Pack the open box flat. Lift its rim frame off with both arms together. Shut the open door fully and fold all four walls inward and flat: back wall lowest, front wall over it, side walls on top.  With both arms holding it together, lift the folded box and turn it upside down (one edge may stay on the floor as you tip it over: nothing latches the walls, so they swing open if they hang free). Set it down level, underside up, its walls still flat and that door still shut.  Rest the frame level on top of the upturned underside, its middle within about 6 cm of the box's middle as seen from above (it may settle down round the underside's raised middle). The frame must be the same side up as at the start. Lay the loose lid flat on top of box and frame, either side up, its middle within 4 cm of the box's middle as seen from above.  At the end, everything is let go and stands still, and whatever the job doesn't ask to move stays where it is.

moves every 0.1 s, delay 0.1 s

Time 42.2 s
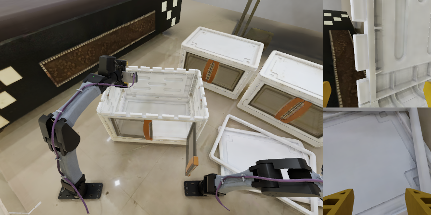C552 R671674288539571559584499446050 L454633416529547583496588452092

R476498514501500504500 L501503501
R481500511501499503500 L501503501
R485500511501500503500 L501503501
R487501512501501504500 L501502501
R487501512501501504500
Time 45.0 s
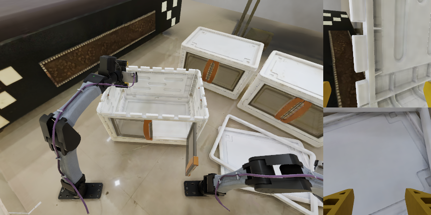C552 R665674291537571559584501446050 L454634416529547583496587451093

R496498502
R497497502
R497497502
R497497502
R497497502
R497497502
R497497501
R497497501
R497498502
R498499502
R498500501
R498500501
R498500501
R498500501
R498500501
R498500501
R498499501
R499499501
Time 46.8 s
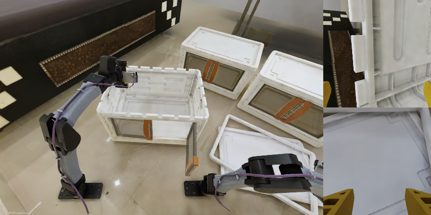C552 R665674291537571559584501446050 L454634416529547583497587451093

hold
hold
hold
R489494509500503501460 L501502506
R478488518499506502460 L501503513498500500500
R470483524497510502469 L502506519
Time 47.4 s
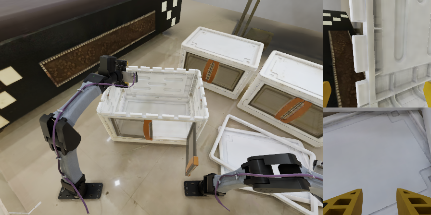C552 R660674292536572560583504445011 L455633418530547583497588452093

R481485518496509501489 L500509514497500500500
R484488516496511501500 L498513513495500501500
R485493513495513502500 L498511514495500501500
R479494518494515503500 L499508518496500501500
R488491513495512501500 L498511512496500501500
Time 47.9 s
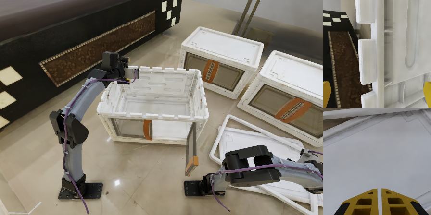C552 R646667302538575555579505439000 L456633425530547583497587451093

R488489510495512500500 L498515512497500500500
R485493509495512501500 L498515513500500499500
R476494514494512503500 L499512519503500498500
R482494510495510502500 L499507517504500498500
R480495507495508502500 L500508513502500499493
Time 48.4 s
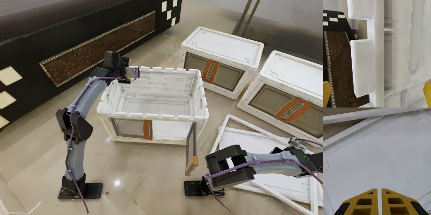C552 R636660310542576550575502434000 L456638429531549582497586449093

R476499505494507504500 L500508508500500499493
R468500510493505505500 L500509506499500500495
R476499506494505504500 L499507504
R475499503494503503500 L499511503498500500500
R473502502494501504500 L498515502496500501500
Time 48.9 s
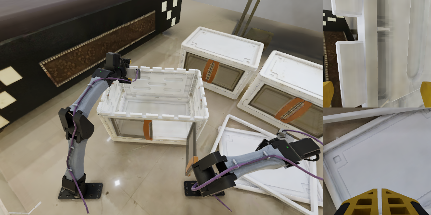C552 R624657314541578547575501434000 L456640430531550581497586449086

R465501506494498504500 L498520501495500501500
R474500504494500503500 L498519501495500501500
R473501502494498502500 L497520500495499501500
R471503502493497503500 L497523500494499501500
R465501503493494503500 L497528500492499502500
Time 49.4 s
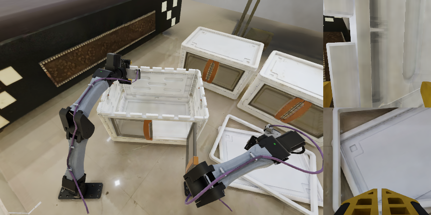C552 R610656317534581548581501441000 L456642430531551580497585447086

R475501501494496502500 L497528500492500502500
R475501500494496502500 L497525492492500502492
R472501501494494501500 L496516485493500502492
R465499504494492501500 L495509478494500501500
R476498501495495500500 L495502478495500501500
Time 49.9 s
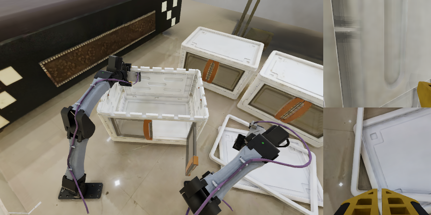C552 R594655320524583550589502455000 L456648429530556577496582442079

R477498501495495500500 L495502470495499501490
R475497502495492500500 L495502465495499501490
R475495503496491499500 L495503463494499502494
R474494503497489498500 L495502459493499502491
R475491503498488497500 L496500454493499502492
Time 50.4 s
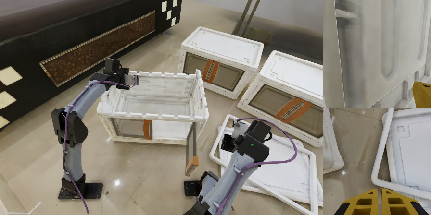C552 R579655321511585551596504473000 L454649420530560574497578437066

R483491503499491497500 L497499458493499502495
R485490503499491496500 L496499456492499503491
R484489505500489496500 L495502455490498503491
R487490506500490496500 L493506459490498503500
R486489506501489496500 L493510458488498504500
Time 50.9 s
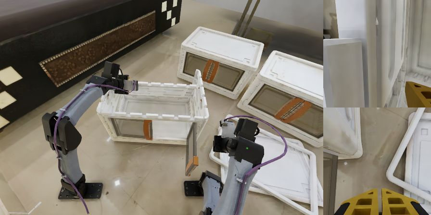C552 R567654320499586551600504496000 L454651406530569566496570429054

R483488506502487496500 L492514457487498504500
R476488508503483496500 L492518457485497505500
R474487508503482496500 L492519457484497506500
R474488509503482496500 L492520462484497506507
R475487509504483496500 L492523464483497506507
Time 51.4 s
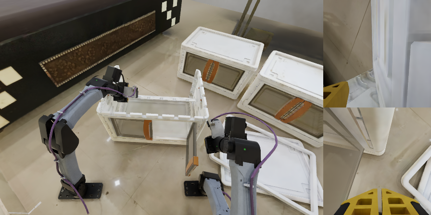C552 R553653320482585549596504529000 L454659394526582551496554416058

R476490507503483496500 L492527465483498506511
R476491506503483496500 L492532466482498507507
R475491505504483497500 L493538468481498507511
R473491504504483497500 L494544470479499507508
R471490505505482498500 L495551472479499508515
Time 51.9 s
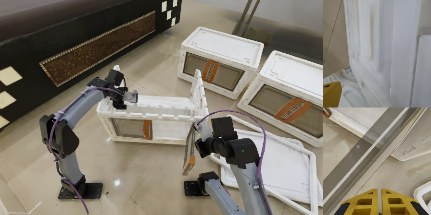C552 R542652316469585542584503555000 L452665387522589539496541409074

R469488506506482499500 L496555473478500508511
R466488514508494500500 L496554476480500508512
R463487522509504501500 L497552479481500507506
R463486532511518503500 L497538479486500505500
R466486541512530504500 L497524477491500504500
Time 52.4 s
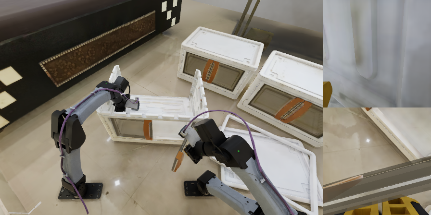C552 R528653311461586533569503572000 L452681381515597519495520402090

R466485550514532505500 L497502481495500502500
R465484555515529507500 L498484485
R464481560516523509500 L499469489
R463479560517517510500 L499459491
R469476554517512510500 L505455493503498498470
